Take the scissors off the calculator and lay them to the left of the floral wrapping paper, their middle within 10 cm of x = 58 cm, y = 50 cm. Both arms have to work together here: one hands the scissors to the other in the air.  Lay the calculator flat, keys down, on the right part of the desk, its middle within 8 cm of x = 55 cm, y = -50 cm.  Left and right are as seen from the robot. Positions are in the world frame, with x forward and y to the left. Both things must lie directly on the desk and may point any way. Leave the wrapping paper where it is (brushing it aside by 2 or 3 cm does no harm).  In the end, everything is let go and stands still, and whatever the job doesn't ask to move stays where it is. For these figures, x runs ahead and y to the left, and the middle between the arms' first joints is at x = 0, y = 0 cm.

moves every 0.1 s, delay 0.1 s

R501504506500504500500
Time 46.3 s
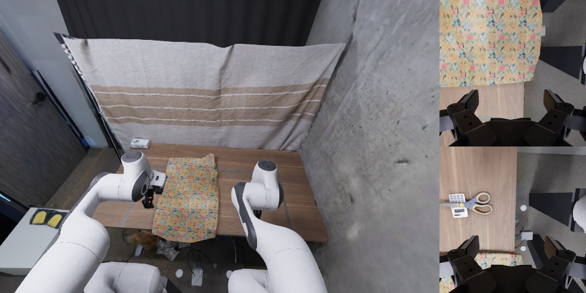C546 R548720349502600495495495400085e542631234 L424713358502600503493503400085e417632237

R502509512500508500500
R504519523500516500500
R505528531500522500500
R505536537499526500500
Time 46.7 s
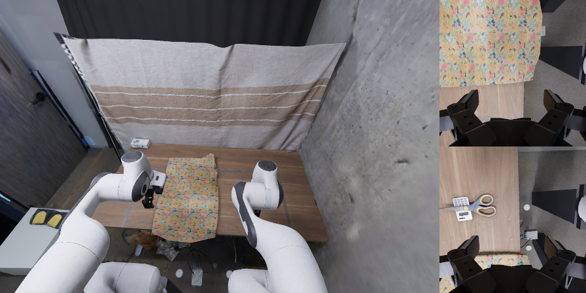C546 R549722353502600497484498401085e541629239 L424713358502600503493503400085e417632237

R505540539498528500500
R504541540498528500500
R504541540498529501500
R503542539498529501500
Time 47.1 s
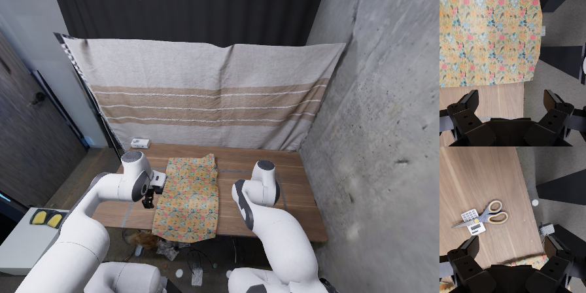C546 R551732362502600498457499410085e540625252 L424713358502600503493503400085e417632237

R503543538498529501500
R503545537498529501500
R502547536499529501500
R502548534499529501500
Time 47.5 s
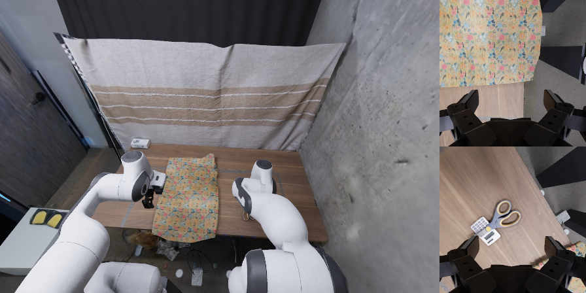C546 R552744372501600498433499426085e542623269 L424713358502600503493503400085e417632237

R502550532499529501500
R502551530499529501500
R503552528499528501500
R503553526499528500500
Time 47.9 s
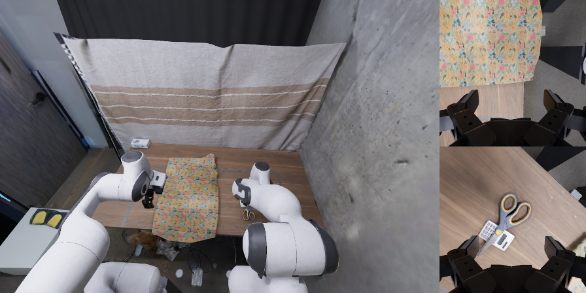C546 R553755378500600499416499445085e544624282 L424713358502600503493503400085e417632237

R503554525499528500500
R503555523499528499500
R503554521499527499500
R503543516499520499500
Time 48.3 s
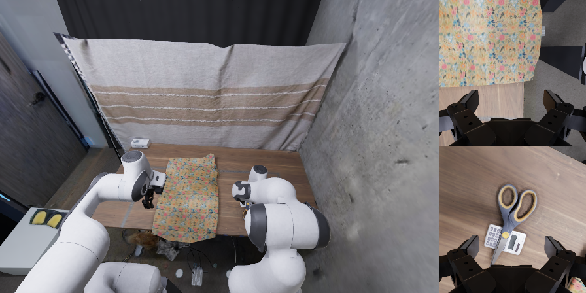C546 R553770384499600499403499474085e547628298 L424713358502600503493503400085e417632237

R503538513499517500500
R503534512500515500500
R502531511500514499500
R501529509500512499500
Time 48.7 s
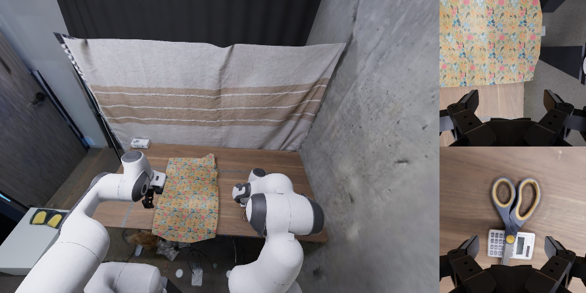C546 R554779387498600499400498491085e549632307 L424713358502600503493503400085e417632237

R500524508499509499500
R500521507499506499500
R501518506500504499500
R501518506500504499500
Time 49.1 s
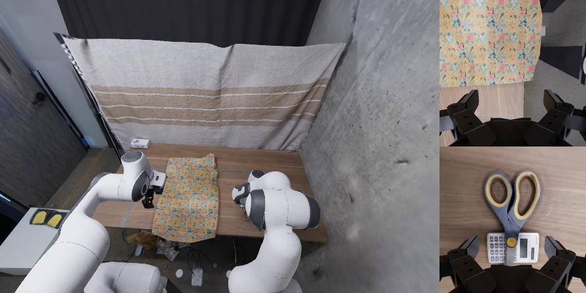C546 R554783388498600499400498498085e550635311 L424713358502600503493503400085e417632237

R501518505500504499500
R501518505500503499500
R501518505500503499500
R501515504
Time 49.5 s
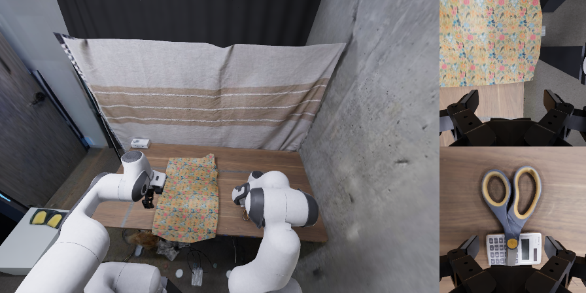C546 R554786388498600500400498501085e550636313 L424713358502600503493503400085e417632237

R501513503
R501510503
R501509503
R500508503
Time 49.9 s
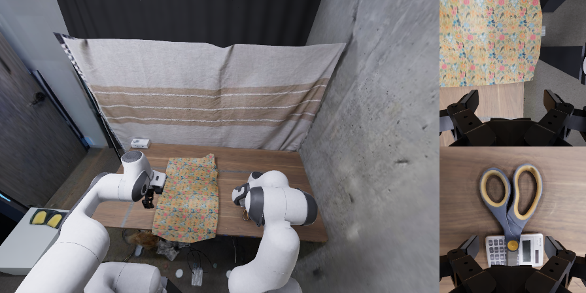C546 R554787388498600500400498503085e550637315 L424713358502600503493503400085e417632237

R500508503
R500507503
R500506502
R501503501
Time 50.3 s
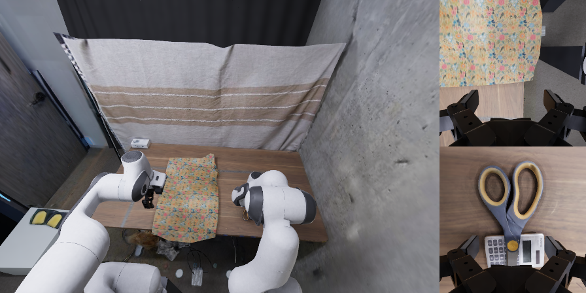C546 R554789389499600499400499503085e550638316 L424713358502600503493503400085e417632237

hold
hold
hold
hold
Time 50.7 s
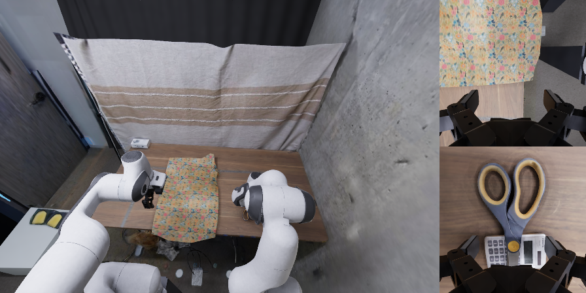C546 R554789390499600499400499503085e550638317 L424713358502600503493503400085e417632237

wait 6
R499498499
R499498499
R498498499
R498498499
R498498499500500500460
R498498499500500500460
R498498499499500500460
R498499498499500500460
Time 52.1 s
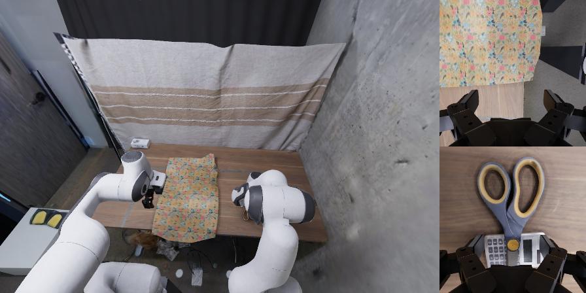C546 R554789390499600500400499503063e550638317 L424713358502600503493503400085e417632237

R499499498499500500460
R499500498499500500460
R500500498499500500460
R500500498499500500465
